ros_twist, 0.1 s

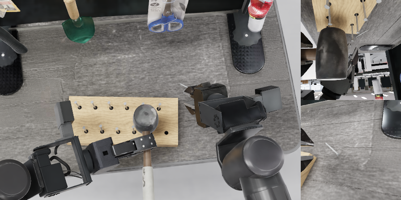R 479 -119 66, 46 28 -84, -87 -3 -49, 19. L 378 -8 106, 23 -93 -28, -3 -30 95, 21. Camera 162 7 1112, 29 -3 -96, -11 -99 0

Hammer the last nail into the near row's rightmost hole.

right_twist: {linear: {x: 0.074, y: -0.027, z: -0.031}, angular: {x: 0.56, y: 0.64, z: -0.86}}
right_gripper: {position: 0.019}
left_twist: {linear: {x: 0.000, y: 0.000, z: 0.000}, angular: {x: 0.00, y: 0.00, z: 0.00}}
left_gripper: {position: 0.000}
